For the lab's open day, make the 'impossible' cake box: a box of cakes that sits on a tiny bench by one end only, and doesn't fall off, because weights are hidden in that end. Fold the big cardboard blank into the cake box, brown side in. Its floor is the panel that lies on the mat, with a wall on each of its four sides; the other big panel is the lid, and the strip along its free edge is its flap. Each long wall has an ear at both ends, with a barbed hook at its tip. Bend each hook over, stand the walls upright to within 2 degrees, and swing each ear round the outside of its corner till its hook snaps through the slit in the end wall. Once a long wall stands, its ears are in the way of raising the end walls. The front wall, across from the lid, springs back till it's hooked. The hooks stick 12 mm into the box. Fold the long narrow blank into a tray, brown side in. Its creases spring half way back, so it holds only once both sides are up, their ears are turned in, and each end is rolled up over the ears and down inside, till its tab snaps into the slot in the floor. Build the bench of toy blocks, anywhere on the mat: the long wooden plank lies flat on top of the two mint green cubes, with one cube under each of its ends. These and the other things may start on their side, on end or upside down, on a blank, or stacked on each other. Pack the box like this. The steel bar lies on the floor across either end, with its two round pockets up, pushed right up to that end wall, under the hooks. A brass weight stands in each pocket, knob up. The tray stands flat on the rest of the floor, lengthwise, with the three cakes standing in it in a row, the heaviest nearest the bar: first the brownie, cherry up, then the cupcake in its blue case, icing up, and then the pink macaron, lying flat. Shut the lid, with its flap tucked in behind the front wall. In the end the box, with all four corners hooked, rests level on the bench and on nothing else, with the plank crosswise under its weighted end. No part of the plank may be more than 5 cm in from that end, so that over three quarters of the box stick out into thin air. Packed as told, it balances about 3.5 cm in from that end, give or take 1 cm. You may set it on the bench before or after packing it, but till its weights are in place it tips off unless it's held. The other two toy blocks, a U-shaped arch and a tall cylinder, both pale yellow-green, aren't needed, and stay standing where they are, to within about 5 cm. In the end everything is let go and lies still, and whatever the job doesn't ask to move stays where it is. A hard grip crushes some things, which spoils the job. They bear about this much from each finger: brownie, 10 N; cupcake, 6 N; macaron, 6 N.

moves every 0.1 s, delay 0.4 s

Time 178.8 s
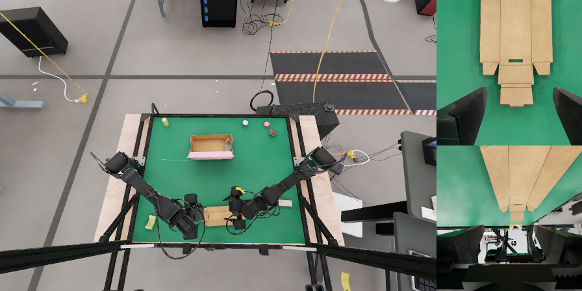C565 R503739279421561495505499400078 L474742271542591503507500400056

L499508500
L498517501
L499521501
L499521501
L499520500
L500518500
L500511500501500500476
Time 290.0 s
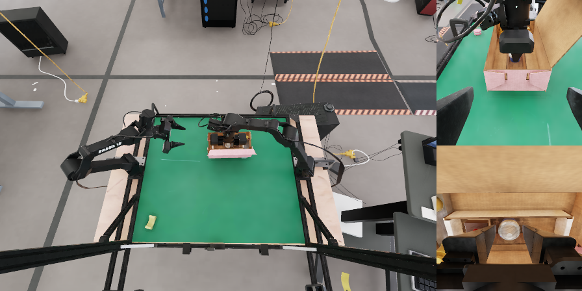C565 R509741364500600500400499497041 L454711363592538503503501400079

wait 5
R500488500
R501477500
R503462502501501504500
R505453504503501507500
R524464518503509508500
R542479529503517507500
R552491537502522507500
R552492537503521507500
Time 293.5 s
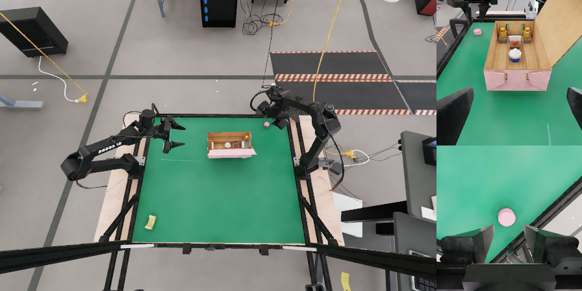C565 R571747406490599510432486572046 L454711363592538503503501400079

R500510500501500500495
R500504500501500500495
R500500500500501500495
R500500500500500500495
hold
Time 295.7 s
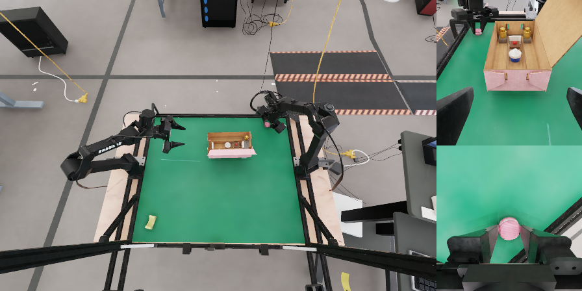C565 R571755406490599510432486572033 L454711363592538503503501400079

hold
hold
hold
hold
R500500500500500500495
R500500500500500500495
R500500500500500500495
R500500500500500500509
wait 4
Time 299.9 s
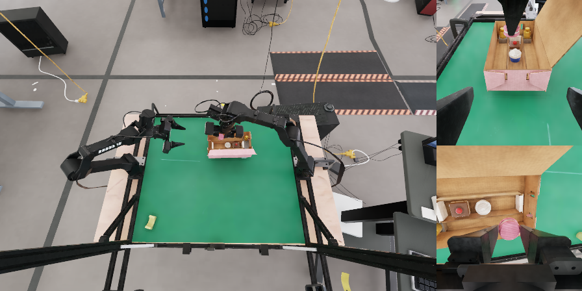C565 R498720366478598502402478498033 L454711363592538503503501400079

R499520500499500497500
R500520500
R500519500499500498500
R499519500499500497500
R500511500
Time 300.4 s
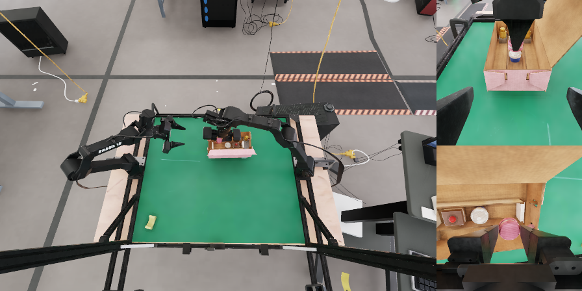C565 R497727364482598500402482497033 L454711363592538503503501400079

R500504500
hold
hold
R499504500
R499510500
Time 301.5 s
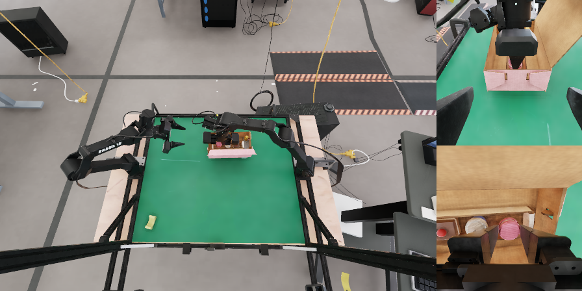C565 R497739364486599499401486497033 L454711363592538503503501400079

R500500501500500500514
R499500500500500500506
hold
hold
hold
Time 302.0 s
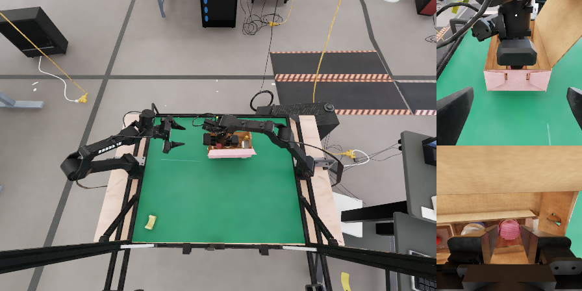C565 R496743364486599499401486497035 L454711363592538503503501400079

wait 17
R501487500
R501474500
R501456500501500504500
R502445500502500507500
R507439496508498510500
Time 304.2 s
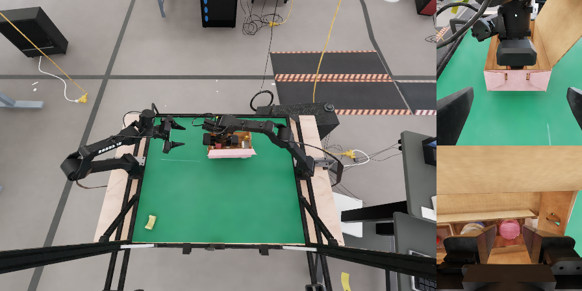C565 R496742364486599499401486497040 L454711363592538503503501400079

R514439490512496510500
R525444482519492510491
R533447477525489511491
R537450474528488511488
R536451474528488511493
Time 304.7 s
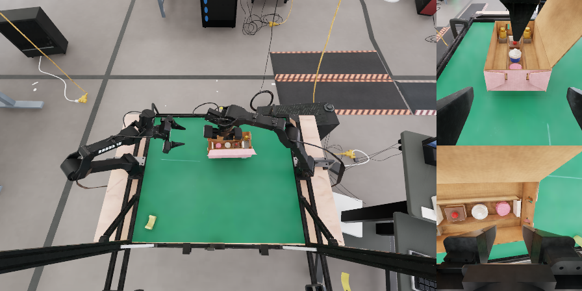C565 R498718363476597506403476495040 L454711363592538503503501400079

R538463473528488510490
R539474472528488510493
R540492471529486509488
R541504470531484509492
R542518469533484509491
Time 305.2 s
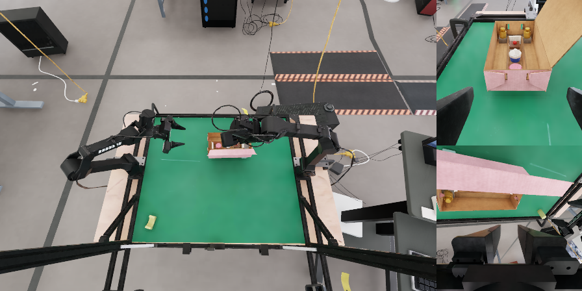C565 R514691351454580538413468463024 L454711363592538503503501400079

R543527468533484509495
R536535473527487508490
R529539478521490507494
R516537489511495503500
R505533496504498501500
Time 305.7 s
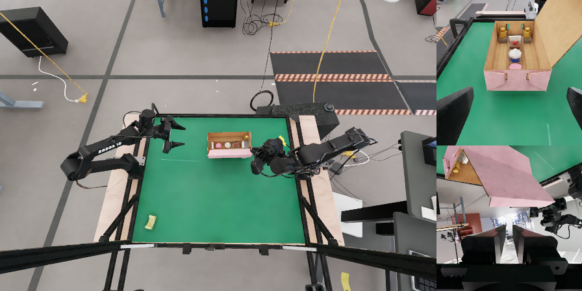C565 R535691335430544556432485428008 L454711363592538503503501400079

R500519501
R500506500
hold
hold
hold
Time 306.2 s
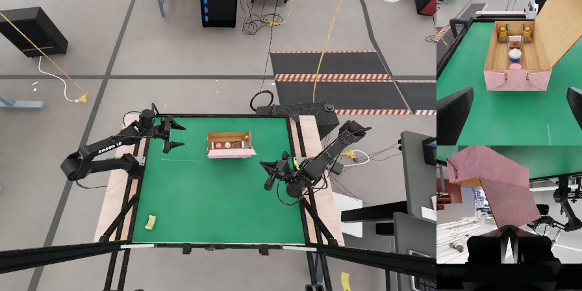C565 R544708328421524556443499418000 L454711363592538503503501400079

hold
R490498503
R479495506
R473493510
R473492511
R482493513
R491495514
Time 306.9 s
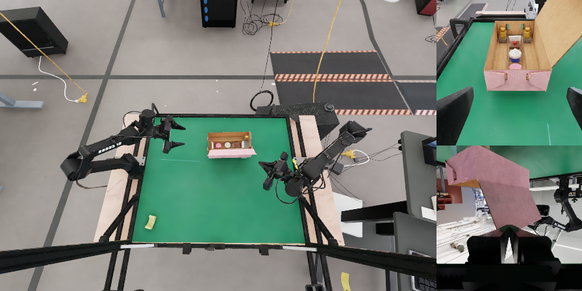C565 R542708329421524556442499418000 L454711363592538503503501400079

R497496516
R499495518
R499496519499497499500
R499498520498495498500
R499499522498493496500
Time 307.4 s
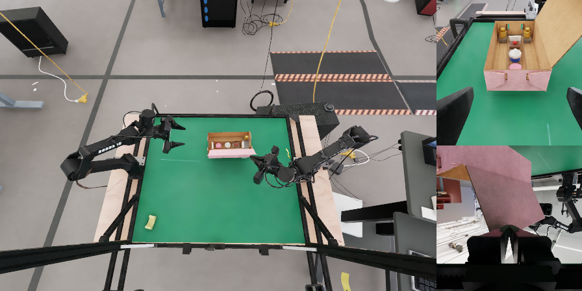C565 R533705336421524556442500418000 L454711363592538503503501400079

R500500522497492494500
R499502524497490492500
R498504525497488491500
R498508527496486489500
R499510527496484488500
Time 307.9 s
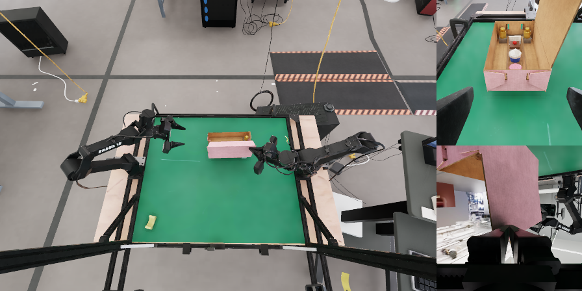C565 R533704345418529549448499414000 L454711363592538503503501400079

R499517527496482485500
R498523527497480483500
R498527523498480483500
R499530518498481484500
R500527513499486487500
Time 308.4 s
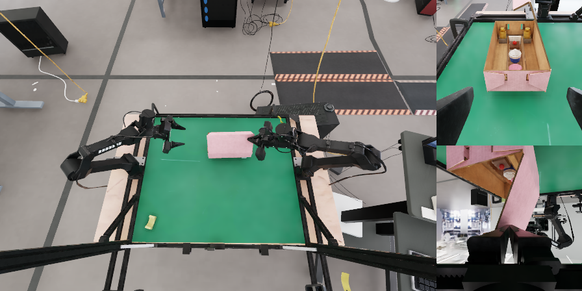C565 R532708360417550524473500404000 L454711363592538503503501400079

R500523509499489491500
R500519506500495495500
R500516504
R500513502
R500512501
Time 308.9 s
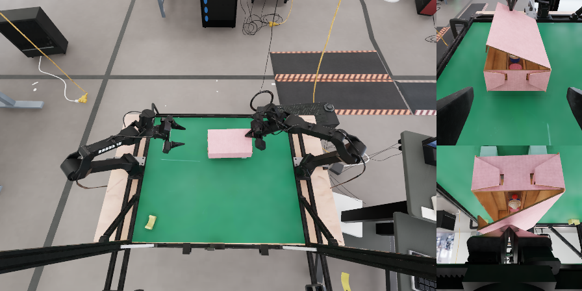C565 R531721369428569500501501400000 L454711363592538503503501400079

R501511501
R501512501
R501507501
R501504501
R501502500
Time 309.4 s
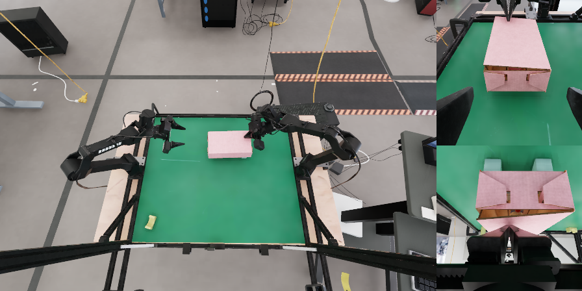C565 R531727370429570499502501400000 L454711363592538503503501400079

hold
R501502500
R501502500
hold
hold
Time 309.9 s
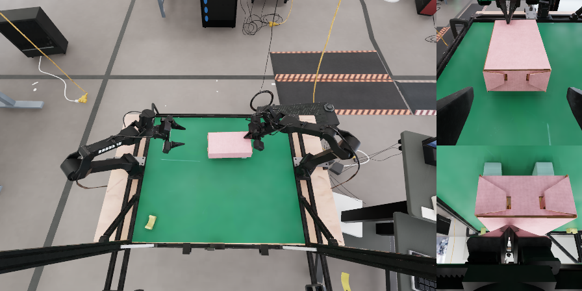C565 R531728370428570499502501400000 L454711363592538503503501400079

R501490500
R501478500
R508472501500500500514
R517473500500500501512
R526479500500500501526
R530483501500500501518
R531485501500499500528
R531485500500499500519
R529485500501500500525
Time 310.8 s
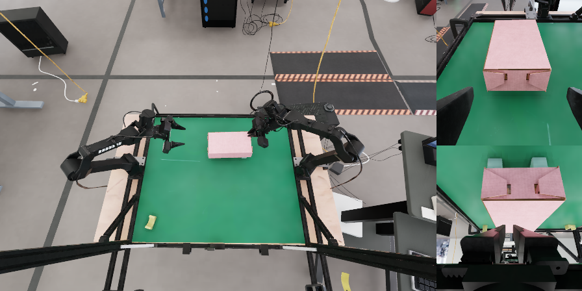C565 R536719370429571499501500400014 L454711363592538503503501400079

R526487500501500500516
R515492500500500501509
R505496500
hold
hold
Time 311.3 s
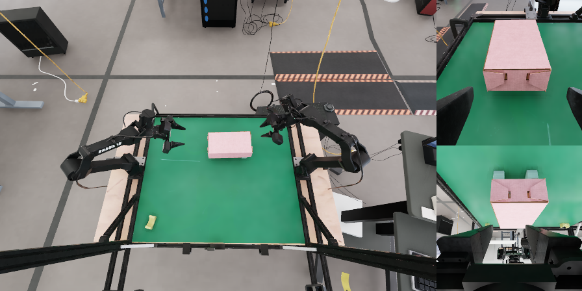C565 R551712371430571499502500400054 L454711363592538503503501400079

hold
hold
hold
hold
hold
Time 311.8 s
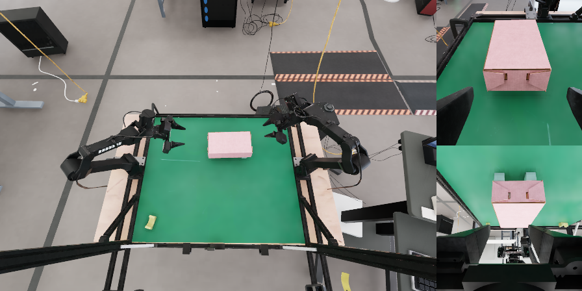C565 R554710371429571499502500400059 L454711363592538503503501400079

hold
hold
hold
hold
hold
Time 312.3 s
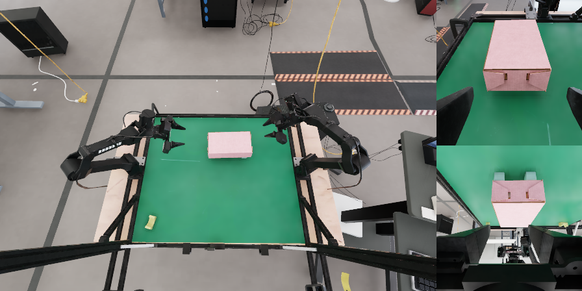C565 R554710371429570499502500400059 L454711363592538503503501400079

hold
hold
hold
hold
hold
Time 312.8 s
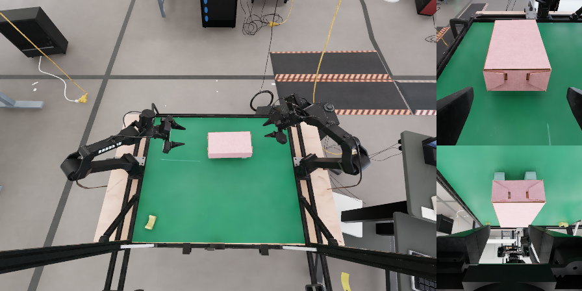C565 R554710371429570499502500400059 L454711363592538503503501400079

done
